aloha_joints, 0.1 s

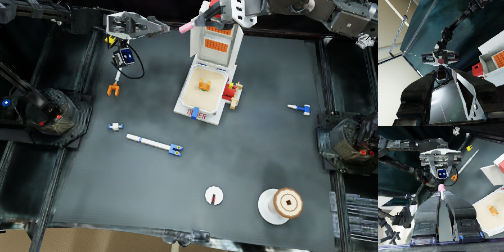R joints -19 -7 6 16 29 31, 125 32 354, 15 88 -46, 60 -45 -66, 4. L joints 56 -1 46 -109 91 -87, 144 123 303, -37 -89 26, 61 -45 -65, 26. Camera -305 21 802, 38 2 -93, 9 -100 1
[0.976, -0.021, 0.794, -1.906, 1.584, -1.517, 0.40, -0.334, -0.122, 0.098, 0.273, 0.502, 0.549, 0.06]

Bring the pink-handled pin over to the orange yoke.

[0.944, -0.028, 0.782, -1.955, 1.567, -1.536, 0.39, -0.334, -0.122, 0.098, 0.273, 0.502, 0.549, 0.00]
